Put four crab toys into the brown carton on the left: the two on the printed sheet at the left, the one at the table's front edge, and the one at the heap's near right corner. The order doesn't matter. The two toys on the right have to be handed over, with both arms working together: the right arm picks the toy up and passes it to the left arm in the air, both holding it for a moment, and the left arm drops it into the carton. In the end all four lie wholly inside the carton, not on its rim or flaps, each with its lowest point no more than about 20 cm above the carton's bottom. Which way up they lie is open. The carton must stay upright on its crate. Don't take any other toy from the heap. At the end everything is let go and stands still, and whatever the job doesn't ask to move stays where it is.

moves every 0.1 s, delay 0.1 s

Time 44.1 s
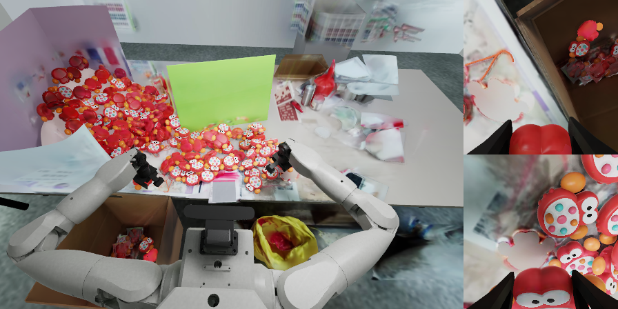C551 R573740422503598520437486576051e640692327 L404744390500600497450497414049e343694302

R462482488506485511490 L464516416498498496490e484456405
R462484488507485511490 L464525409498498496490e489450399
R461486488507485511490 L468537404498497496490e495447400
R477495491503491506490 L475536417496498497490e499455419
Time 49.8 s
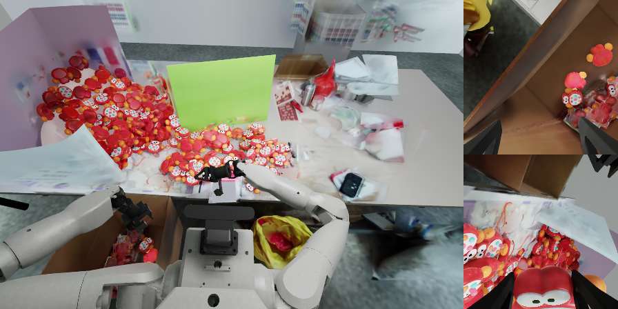C551 R468726394410543501460417460051e613721345 L414743351528595491423517438068e340661269

L519475529505506496500
L519484522503505496500
L515485520503505498500
L517479527505505497500
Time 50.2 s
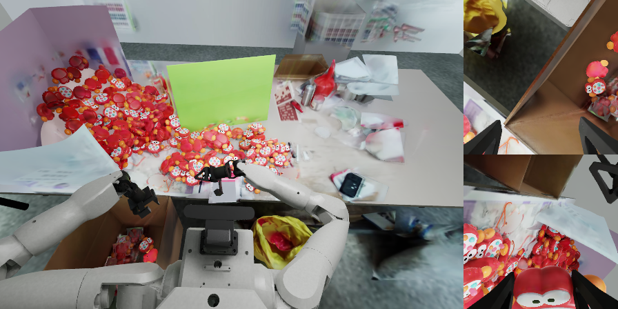C551 R468726394410543501460417460051e613721345 L421733362530595494419523446068e338673278

L519481525504505496500
L526474536506507495500
L535466548509509494500
L544461560512511494500e528586584
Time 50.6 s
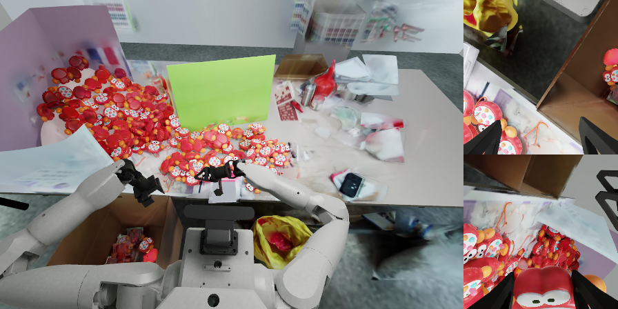C551 R468726394410543501460417460051e613721345 L427726371534594498417529453068e340687290

L553455571514513493500e540582599
L562451581517514492500e549573609
L571446589519516491500e558562616
L575450585519516491500e558549612
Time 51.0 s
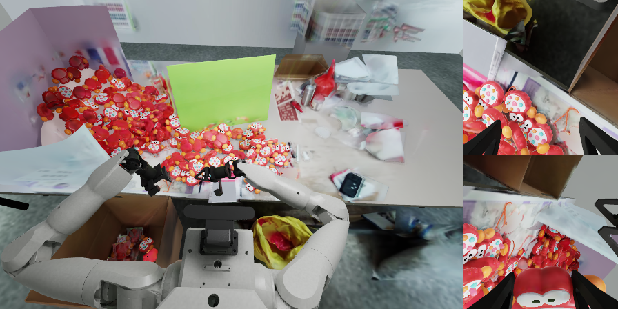C551 R468726394410543501460417460051e613721345 L435719384539592503416537461068e345702304

L579452581519516492500e558536606
L571458567517514493500e549521589
L562465552514511495500e539508572
L548472536510508497500e529501552
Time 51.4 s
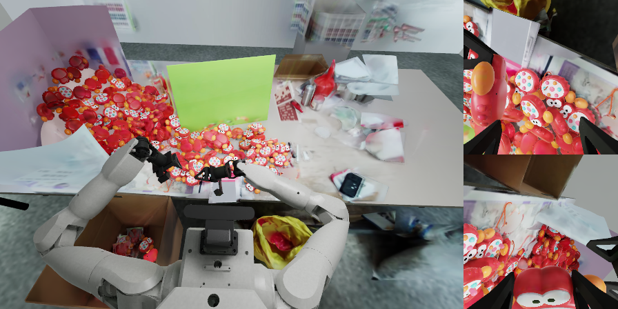C551 R468726394410543501460417460051e613721345 L449712398545589510415546474068e354709321

L531480522507506498500e519498533
L516487510504503499500e509498516
L504495502
L498501500
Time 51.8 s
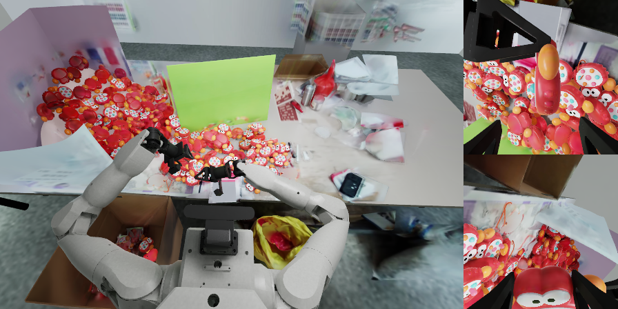C551 R468726394410543501460417460051e613721345 L458706404548587513415550483068e360709331

L498502500
L499502500
L499502500
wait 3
L503509499
L507516499
L512526499
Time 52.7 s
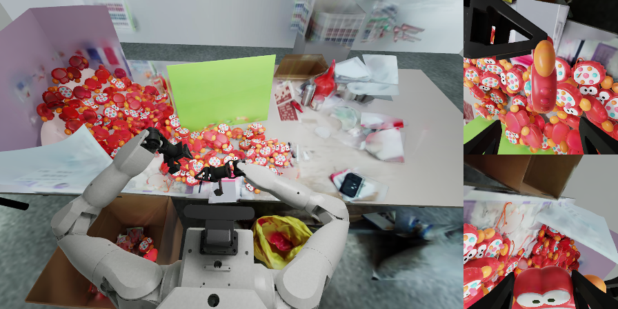C551 R468726394410543501460417460051e613721345 L458709404547587514415549481068e360710331

L517530500e501505500
L518528501e502503501
L515523501
L510508503
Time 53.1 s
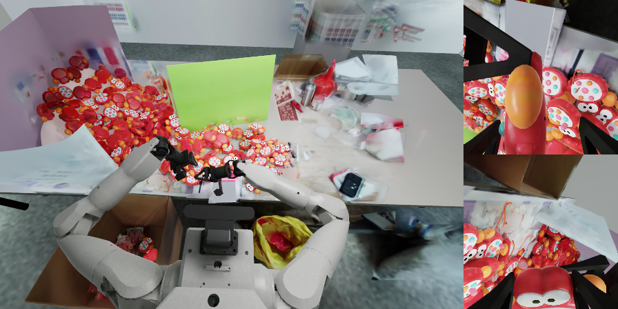C551 R468726394410543501460417460051e613721345 L462722405546588513414548480068e361712330

L508505501
L506502500
L504501499
L503500499
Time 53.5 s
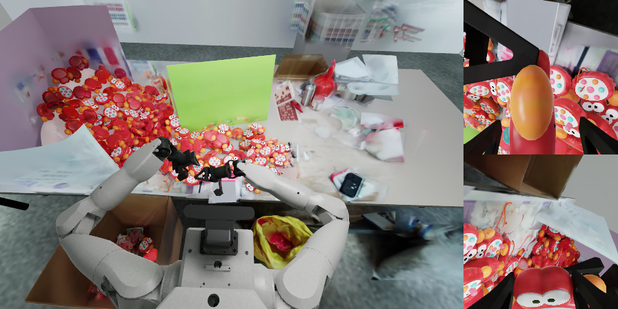C551 R468726394410543501460417460051e613721345 L464722405546588514415548481068e361713331

L502499499
L502499500
L502499500
L502499499
L502500499
hold
L501500499500500500460
L501500500500500500460
L500500500500500500461
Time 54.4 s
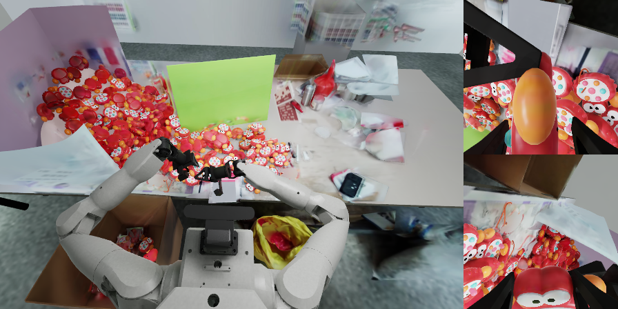C551 R467727394410544501460417460051e613721345 L465721405549586514416550481034e362714331

L497501500500500501481
L498501500500500501483
L498501500500500501483
L498501500500500500483
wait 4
R500500501500500500515
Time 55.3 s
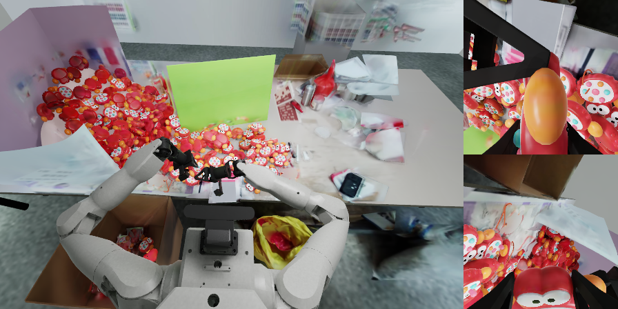C551 R467727394410543500460417460051e613721345 L465721405548586514416550481034e362714331

R500500501500500500515
R500499500500500500513
L502498501
L502498501
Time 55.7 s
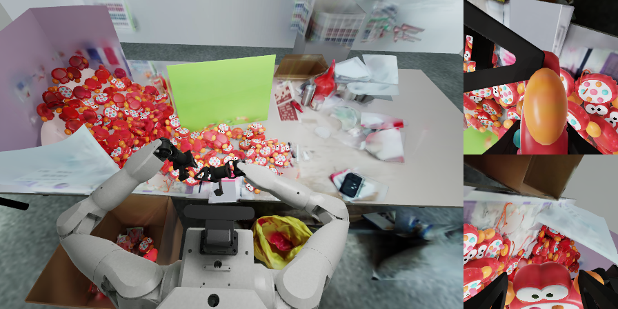C551 R468727394410544501460418460064e614721345 L465722405548587513415549481034e362714331

L502498500
hold
R511498496
R522496493
R547494491 L497495499
R565494491 L493491498500499501490
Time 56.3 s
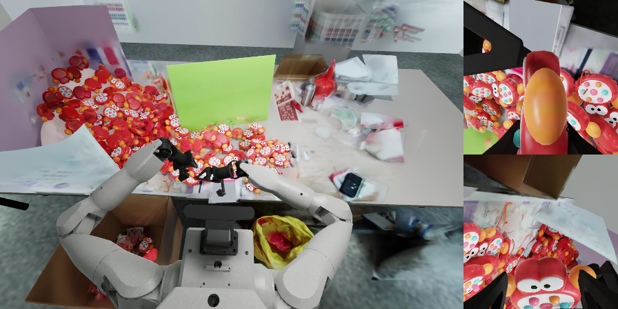C551 R474724392410543501461417460064e620719340 L465722405548587513415549481034e361713330

R576498492e556479453 L475485494499498503490
R581500495e556477448 L458479489499496504490e476472476
R573500495e548478452 L440484483499494507490e467466460
R565500496e540479456 L429494479498492510490
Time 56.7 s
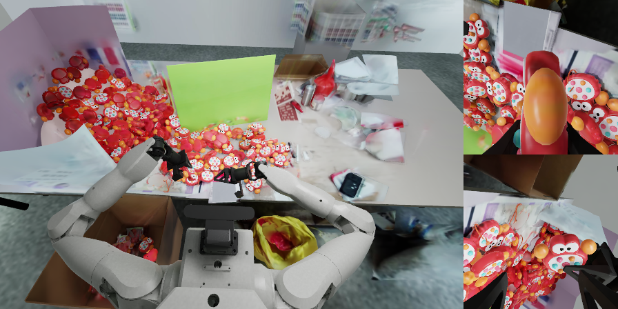C551 R496722389409542501461417460064e634713327 L453717401544589513414546477034e355707324

R547502497e528483468 L429508470496491511490
R528503498 L430517464495491511490e470467435
R511501499 L431525457494491511490e472463429
R499500496 L429528452494490512490e475458423
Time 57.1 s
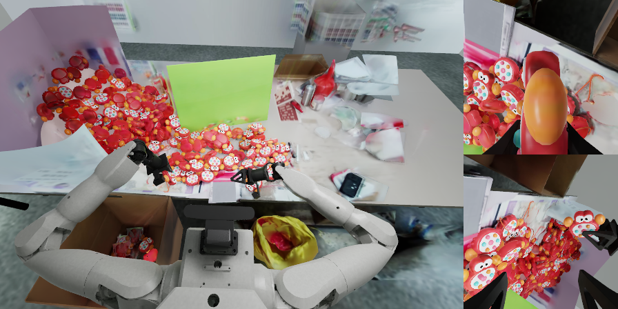C551 R511722389410543503459417461064e643708317 L431720393531594513412534468034e345696307

R498500497 L430535445493489512490e479451418
R499501498e501491503 L429540438492488512490e484445414
R499501498e502489503 L433543435492488512490e489442415
R501498500 L446535445494490510490e494450431
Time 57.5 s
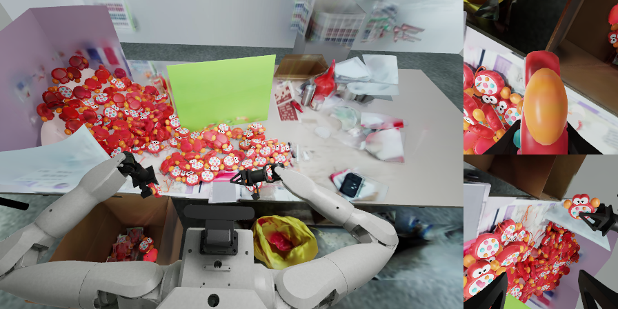C551 R509725387410544500460417462064e643707317 L415729382522597511413525458034e339686288

R500494503 L447543440492490510490e498448433
L460533452494492508490e501459450
R500505498 L461539448493492508490e504458452
R500502499e502489501 L463543446494491508490e506460456
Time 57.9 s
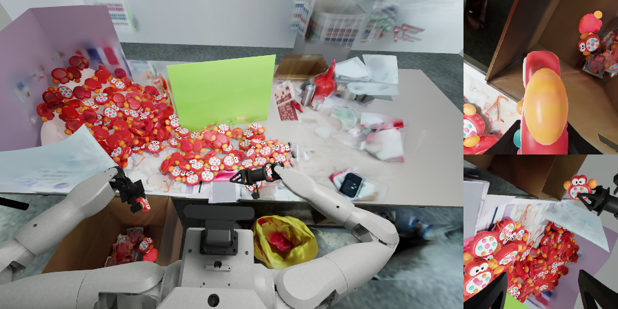C551 R509723387410544501460417461064e643706318 L401741367513599506415514449034e338673271

R500499500e502488502 L468549445494491507490e508465464
R501495502 L473549447494492506490
R502496502 L479549453494494505490
R501503499 L483551456495494505490
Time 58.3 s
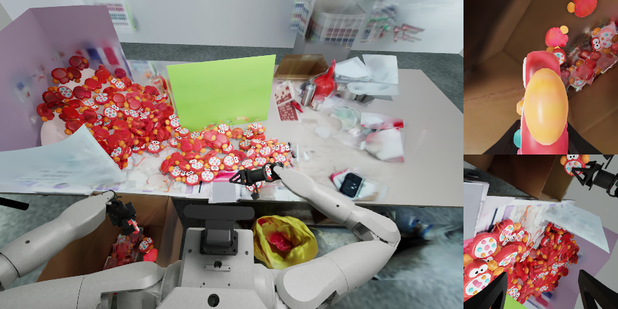C551 R509721388410543501460417460064e643704318 L388761347503600500421503439034e340662260

R500505499 L489554458496495504490
L491556459496495503490
Re501489502 L493558463496495503490
Re501488502 L494560466496496502490
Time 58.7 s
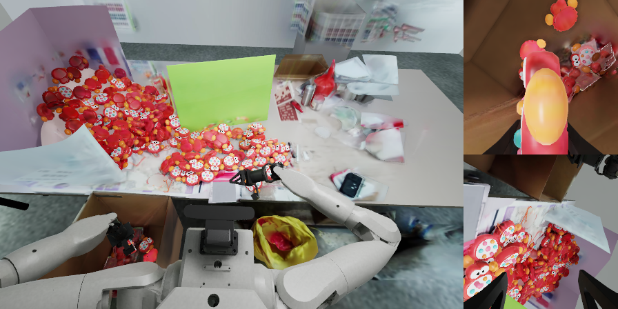C551 R509723387410543500460417461064e643703318 L384783331498600495425495434034e340663260

R501497501 L497563471497497501490e494522523
R500496501 L497565473498497502490e494528524
L497571473498497502490e494537525
R500504499 L500576470497497501490
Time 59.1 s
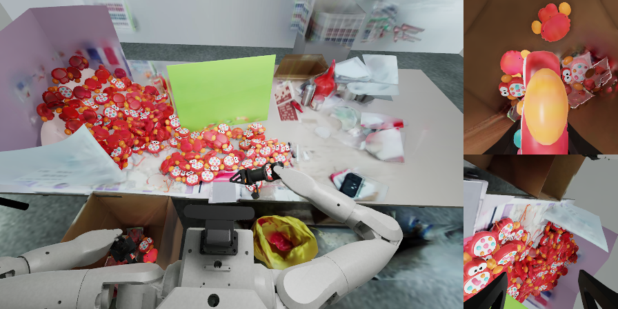C551 R509722388410543501460417460064e644701318 L380807322495600494429492430034e338672267

R500502499 L503573474497498500490
Re501491502 L502569482499499501490
Re501490502 L500562488
R501498501 L502555491
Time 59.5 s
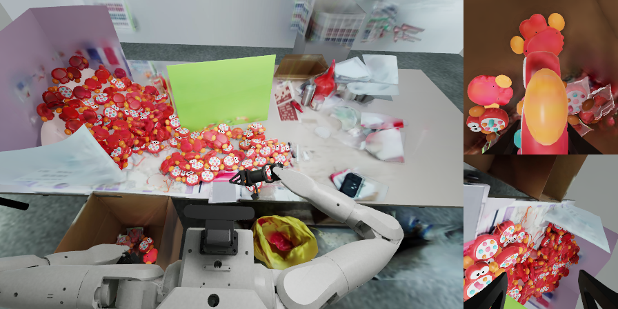C551 R509724387410544500459417461064e644700319 L380834313494599491431490429034e338689274

R500497501 L501537494
R500502499 L500522496
R500503499 L499508500
L499503501
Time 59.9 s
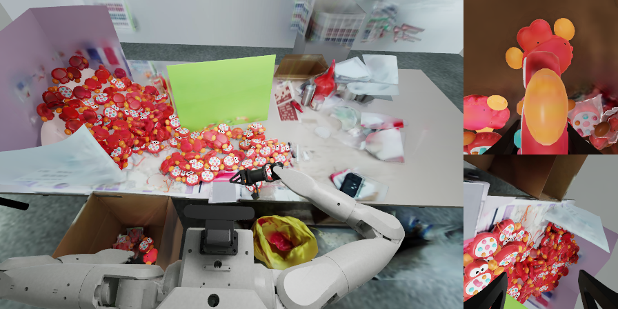C551 R509723387410544501460417461064e644699319 L381845312495599491430490429034e339698277

hold
hold
hold
hold
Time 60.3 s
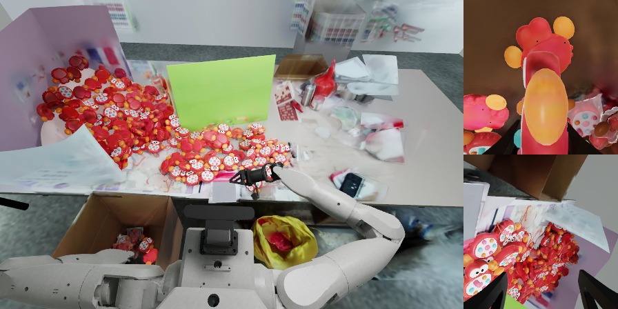C551 R509723387410543501460417461064e644698319 L380845312495599491430490429034e339698277

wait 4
L500493501500500500536
L499487501499500499536
L498467504499500497529
L497449507499500495508
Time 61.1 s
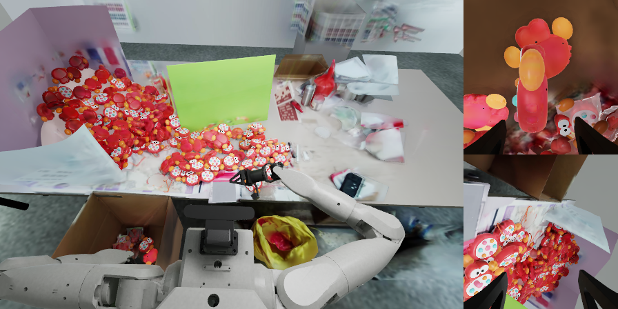C551 R509723387410543501460417461064e644698319 L381841311497599490430491429068e339693275

L494437509499500495500
L492457508
L494457506499500497500
L500472503499500497500
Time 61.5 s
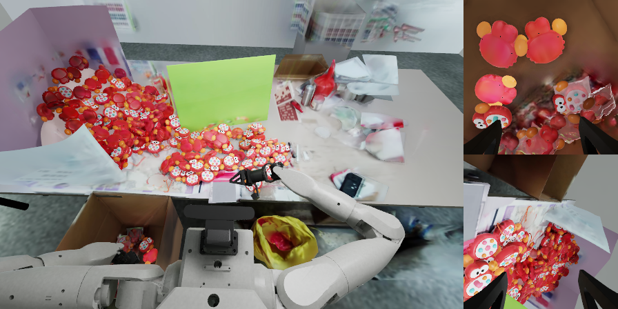C551 R509723387410543501460417461064e644698319 L378822315502599489430493429068e338678270

L503459504499501496500
L497469505
L495457507500500497500
L498470503
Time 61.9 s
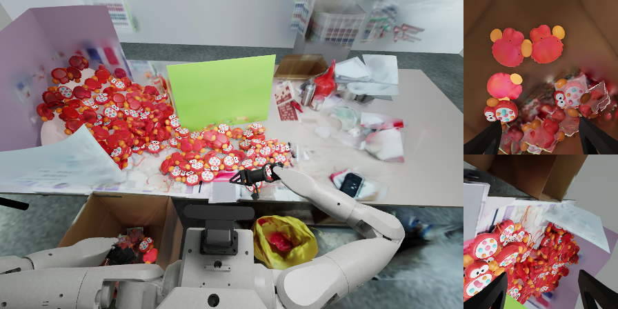C551 R509723387410543501460417461064e644698319 L378809316506599487429495430068e339668266

L499459503499501496500e507463491
L498470503e505472496
L496457502499501497500
L497448495497500496500
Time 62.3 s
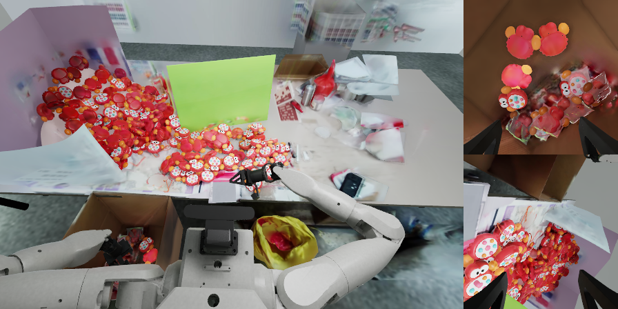C551 R509723387410543501460417461064e644698319 L377795318510599487428498430068e341657263

L500458501499500497500
L493453507500500499500
L495447505499501496500
L498436507499501494500
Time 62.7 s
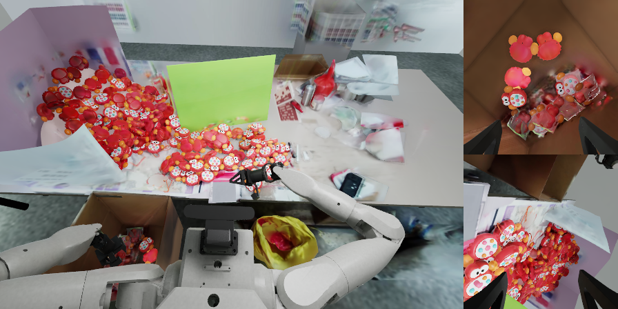C551 R509723387410543501460417461064e644698319 L379777319518597484428501431068e346643256

L492443506500501497500e522458484
L494456503e519466490
L497475499499500499500
L502487498
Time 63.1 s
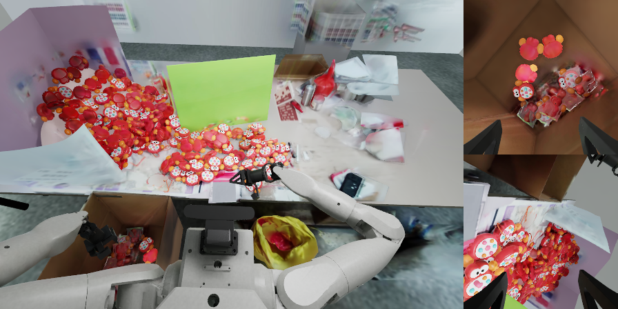C551 R509723387410543501460417461064e644698319 L375757322519597485427504431068e352632251

L502495498
L501498498
L502499498
L502499499
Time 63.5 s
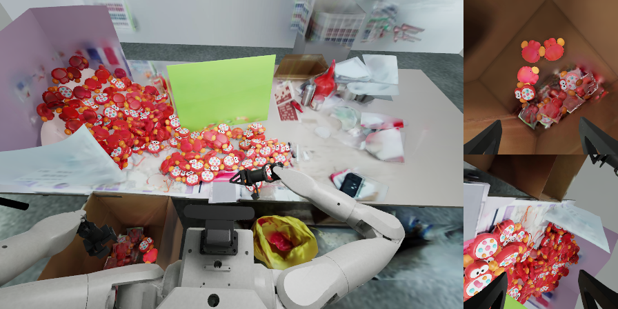C551 R509723387410543501460417461064e644698319 L376757322520597484428504431068e353630251

L502499499
L502500499
hold
hold
hold
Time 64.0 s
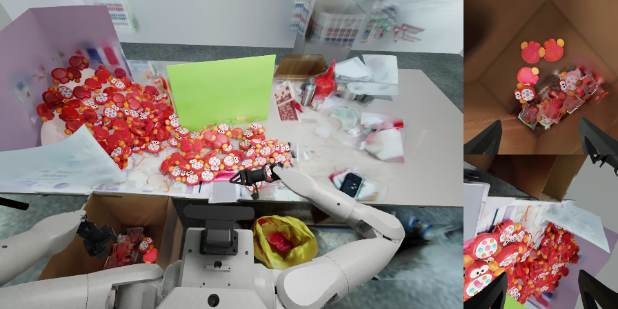C551 R509723387410543501460417461064e644698319 L376757321521597484427504431068e353630251

hold
hold
hold
hold
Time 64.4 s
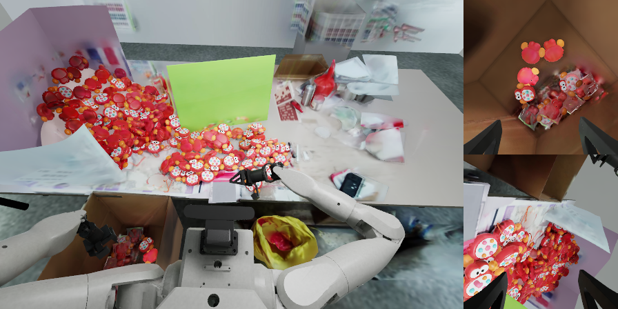C551 R509723387410543501460417461064e644698319 L376757321521597484427504431068e353630251

hold
hold
hold
hold
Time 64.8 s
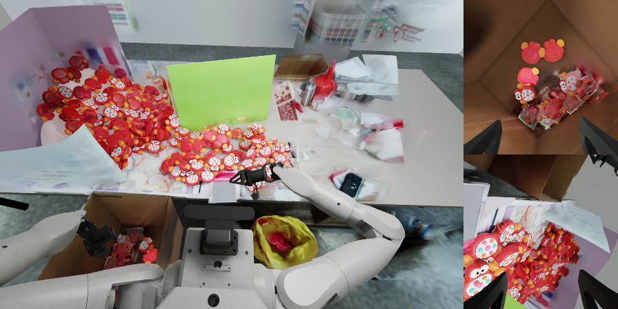C551 R509723387410543501460417461064e644698319 L376757321521597484427504431068e353630251

done
